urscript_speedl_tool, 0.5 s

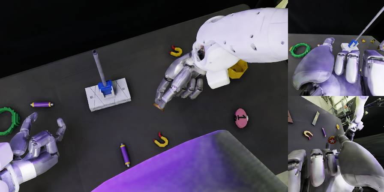R 46 642 237, -53 29 -79, 2 -93 -36, 28, tips -30 -77 200, -26 -112 198, -14 -76 99, 6 -79 90, 22 -88 79. L -252 648 201, 12 0 99, 85 53 -10, 50, tips -50 67 198, -46 127 199, -18 73 100, 1 74 93, 22 80 85. Camera 789, 0 93 38, 100 0 0

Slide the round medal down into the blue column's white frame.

speedl(in_tool([-0.044, 0.059, 0.031, -0.52, -0.35, 0.32]), a=5) # right
rq_move(255) # right
set_thumb([0.000, 0.000, 0.000]) # right
set_index([0.000, 0.000, 0.000]) # right
set_middle([0.000, 0.000, 0.000]) # right
set_ring([0.000, 0.000, 0.000]) # right
set_little([0.000, 0.000, 0.000]) # right
speedl(in_tool([0.000, 0.000, 0.000, 0.00, 0.00, 0.00]), a=5) # left
rq_move(116) # left
set_thumb([0.000, 0.000, 0.000]) # left
set_index([0.000, 0.000, 0.000]) # left
set_middle([0.000, 0.000, 0.000]) # left
set_ring([0.000, 0.000, 0.000]) # left
set_little([0.000, 0.000, 0.000]) # left
